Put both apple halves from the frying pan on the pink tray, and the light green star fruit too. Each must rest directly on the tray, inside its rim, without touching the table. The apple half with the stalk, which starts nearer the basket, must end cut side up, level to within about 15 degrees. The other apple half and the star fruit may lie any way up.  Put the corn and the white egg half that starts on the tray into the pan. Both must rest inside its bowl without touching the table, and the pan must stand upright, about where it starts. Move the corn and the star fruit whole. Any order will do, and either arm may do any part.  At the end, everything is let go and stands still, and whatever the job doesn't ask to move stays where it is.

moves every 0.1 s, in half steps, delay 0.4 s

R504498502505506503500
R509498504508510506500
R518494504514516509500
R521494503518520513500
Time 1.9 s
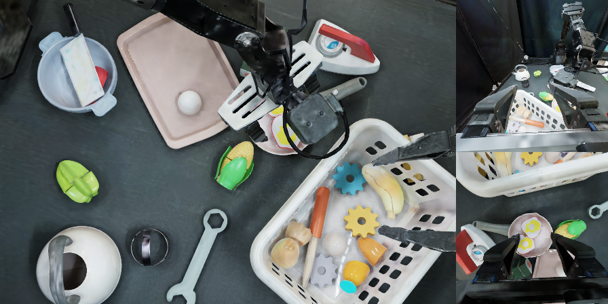C581 R520676287528591469422502437062 L538627258401510500501507600062

R516502499515518511500
R512508493510514507500
R513514491504506500500
R515518487
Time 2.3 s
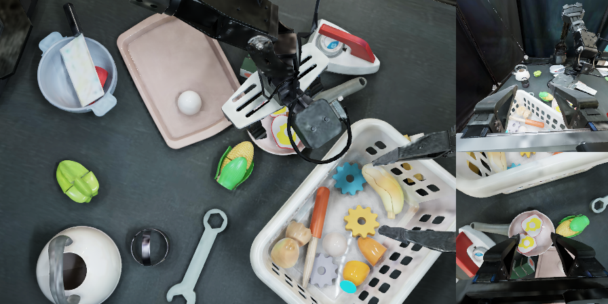C581 R521677289520594473418501443062 L538627258400510500501507600062

R514520484
R513520482
R515518483
R512518484
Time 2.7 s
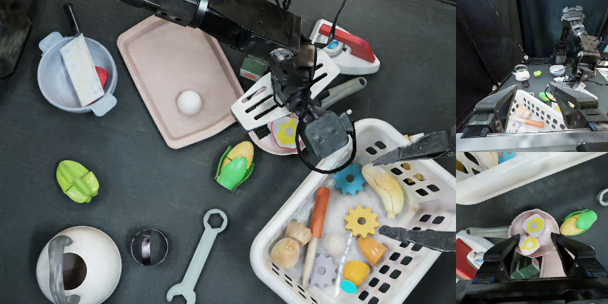C581 R521681289513597478415499448062 L538627258400510500501507600062

R511508485
R510496487
R508492488
R508490488
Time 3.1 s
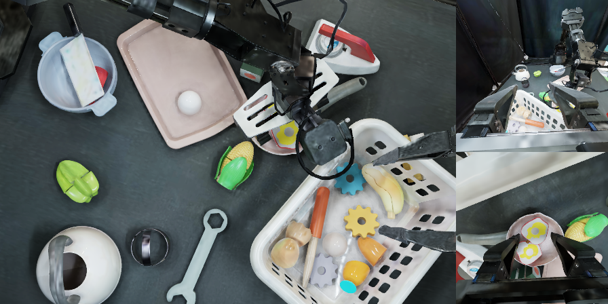C581 R522687288513597479415500448062 L538627258400510500501507600062

R508490488
R508490488
R505492489
R504494495
R504496497
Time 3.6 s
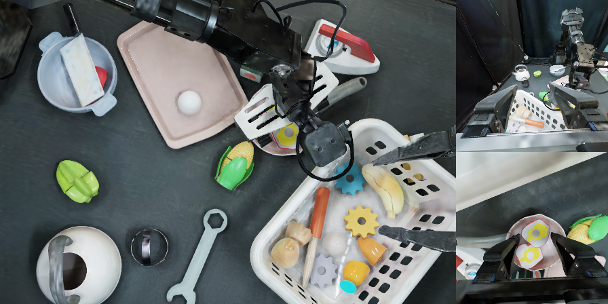C581 R523688288513597479415500448062 L538627258400510500501507600062

R504496502
hold
hold
hold
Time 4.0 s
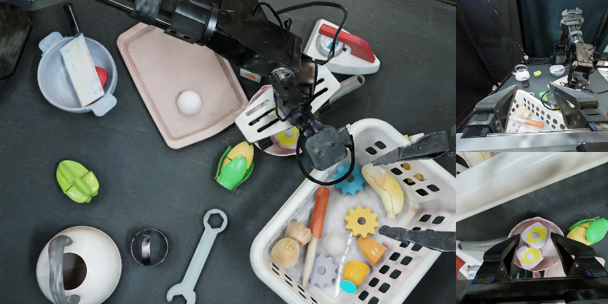C581 R523688287514597478414501449062 L538627258400510500501507600062

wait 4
R500498500499500502494
R501500503499500502494
R502498501500500500488
R499504502500500500488
R498506504500500500488
R498504504500500500488
R498504504499500502488
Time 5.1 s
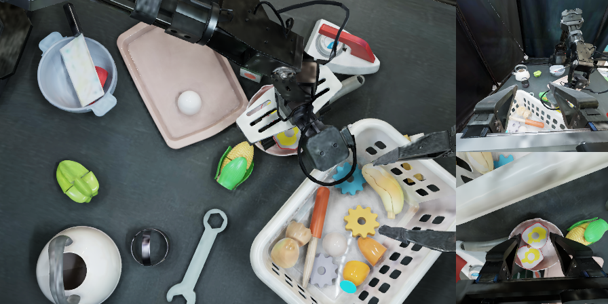C581 R524687286514596478414501449055 L538627258400510500501507600062

R497504501501500503494
R496504503502500501494
R496480503502500501494
R496454503500498500504
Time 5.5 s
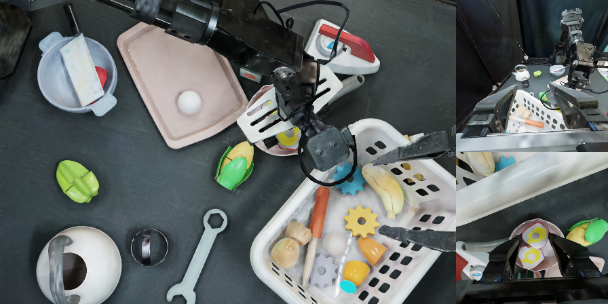C581 R524687286515596477414501449050 L538627258400510500501507600062

R473430520500508500500
R457404535499518497500
R421428565499534497500
R394462585499546497500
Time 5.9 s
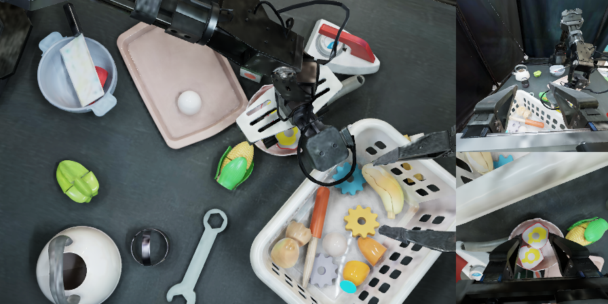C581 R523686286513597478414500450050 L538627258400510500501507600062

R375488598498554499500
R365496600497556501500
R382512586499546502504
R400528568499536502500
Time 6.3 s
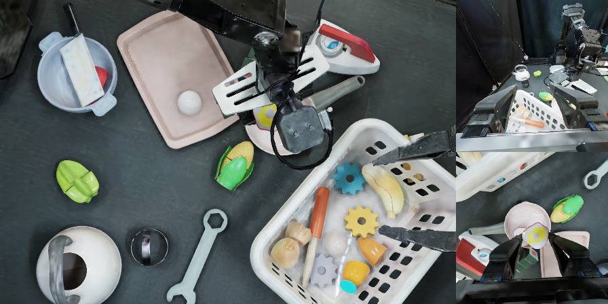C581 R513675294510597476406501465050 L538627258400510500501507600062

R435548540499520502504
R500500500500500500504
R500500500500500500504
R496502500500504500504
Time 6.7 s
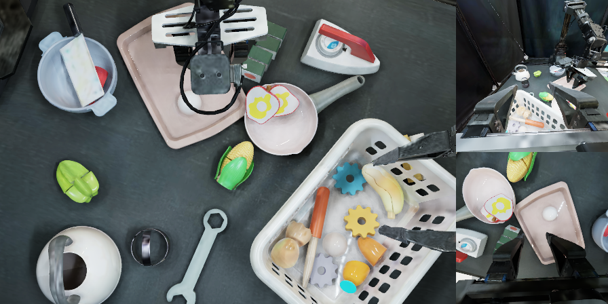C581 R493676311502597475400502498041 L538627258400510500501507600062

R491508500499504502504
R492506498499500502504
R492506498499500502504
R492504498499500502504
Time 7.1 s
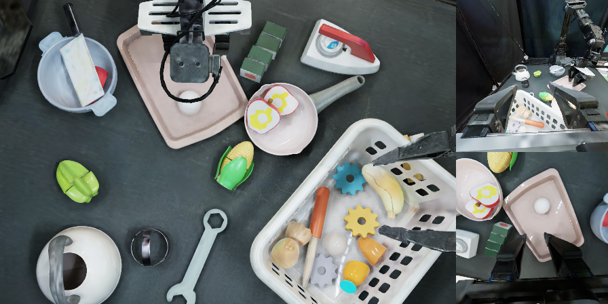C581 R489678314502597475400503503033 L538627258400510500501507600062

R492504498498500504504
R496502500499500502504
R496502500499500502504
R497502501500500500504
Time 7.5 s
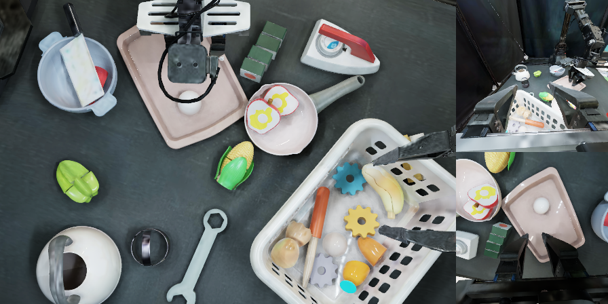C581 R489678314502597475400503504025 L538627258400510500501507600062

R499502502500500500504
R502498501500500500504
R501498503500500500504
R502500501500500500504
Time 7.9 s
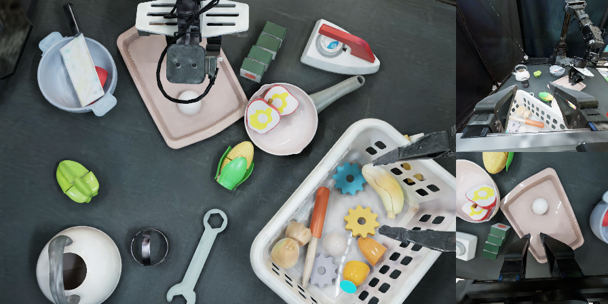C581 R488679314501597475400502504017 L538627258400510500501507600062

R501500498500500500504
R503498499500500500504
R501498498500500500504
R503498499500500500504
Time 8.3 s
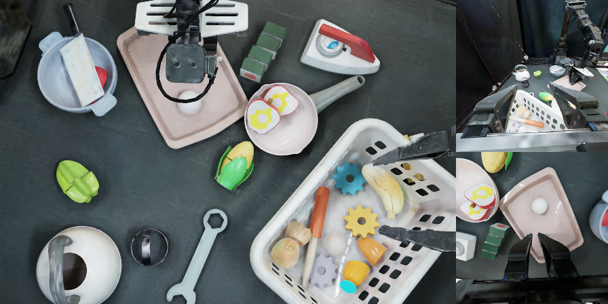C581 R488679314501597475400502504009 L538627258400510500501507600062

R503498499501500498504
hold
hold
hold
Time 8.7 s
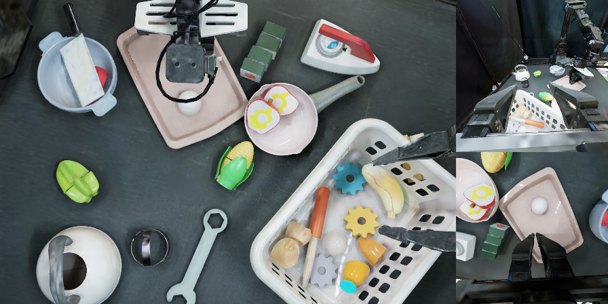C581 R488679314501597474400502504001 L538627258400510500501507600062

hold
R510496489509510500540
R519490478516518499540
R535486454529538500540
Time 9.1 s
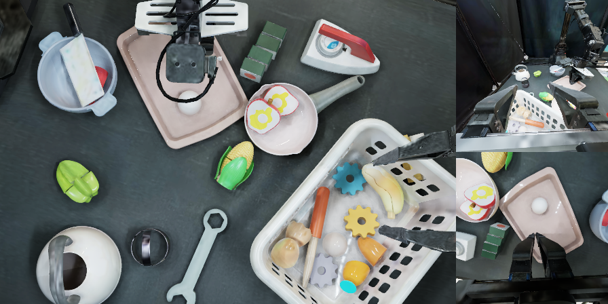C581 R488679314501597475400502504000 L538627258400510500501507600062

R546482435540552499530
R555476424548560501517
R561474421554564499506
R562474423554564499500
R563472426552562498500
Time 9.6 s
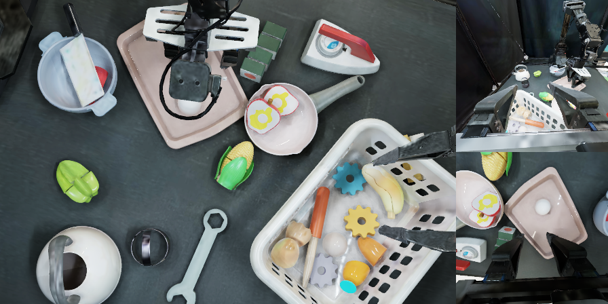C581 R492676310499599487402502518050 L538627258400510500501507600062

R557472436550560497500
R551474442546554497500
R538492461532538497500
R529504480521522499500
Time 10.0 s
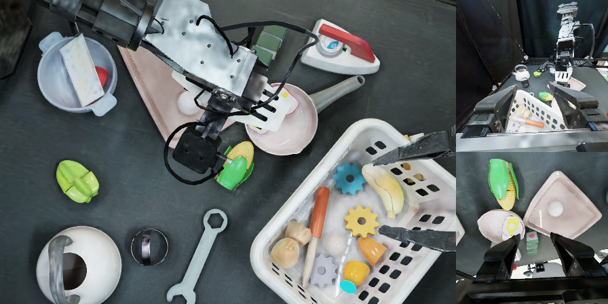C581 R503672297501598518415491553061 L538627258400510500501507600062

R522518501510512498500
R514528513504506500500
R508520511
R501516512
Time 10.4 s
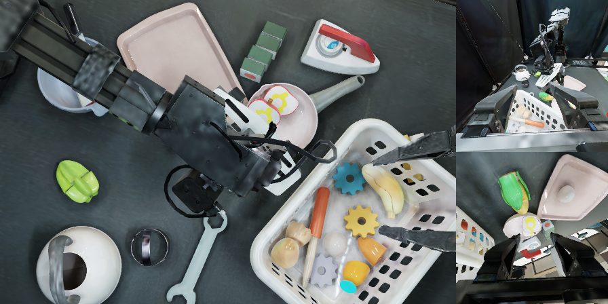C581 R510669287510592539433477571061 L538627258400510500501507600062

R498510508
R498506508
R498508510
R498506508
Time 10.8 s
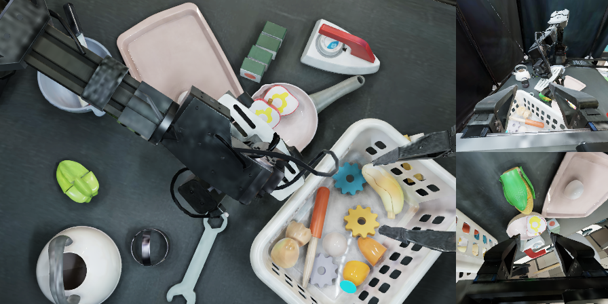C581 R513672287513591540435477573061 L538627258400510500501507600062

R500504504
hold
hold
hold
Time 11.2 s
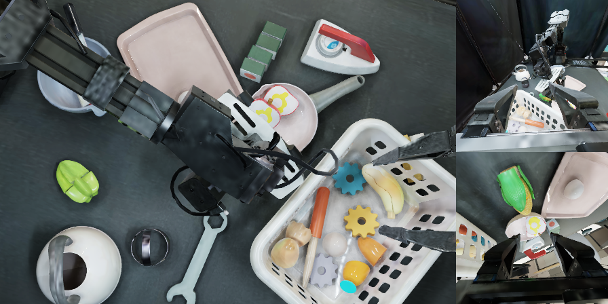C581 R512673288512590541436476573061 L538627258400510500501507600062

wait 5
R505514513501498498500
R509530528502496496500
R507540532
R507540528
R506534520
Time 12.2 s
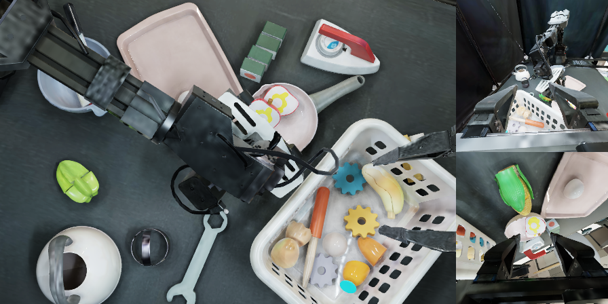C581 R513673288512590541436475573061 L538627258400510500501507600062

R507530514
R502522510
R500510504
R498504504
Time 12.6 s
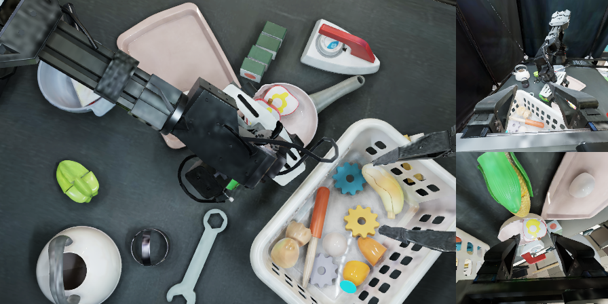C581 R514679293513590542435476572061 L538627258400510500501507600062

hold
R496504503
R498504504
hold
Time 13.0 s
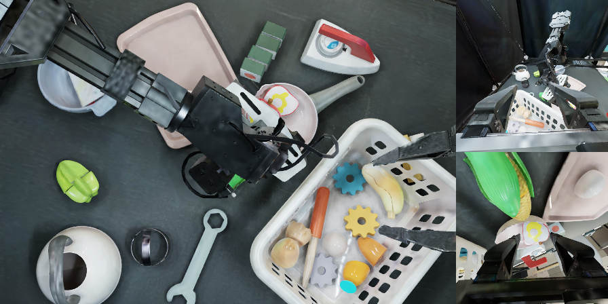C581 R515682294513590542435476572061 L538627258400510500501507600062

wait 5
R501498498500500500492
R499500497500500500492
R500500500500500500484
R501498498500500500484
R499498497500500500484
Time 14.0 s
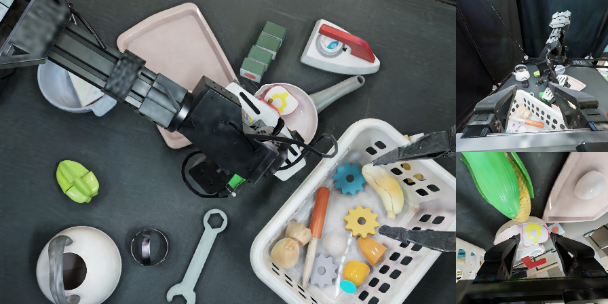C581 R515682295513590542434476571060 L538627258400510500501507600062

R501498498500500500484
R501498498500500500492
R501496498498500499492
R502476496498500499492
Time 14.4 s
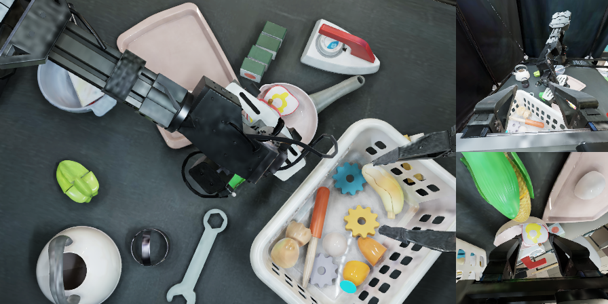C581 R515682295513590542434475571050 L538627258400510500501507600062

R503454495
R492432503497496496490
R481414511494492495490
R476432513483466490490
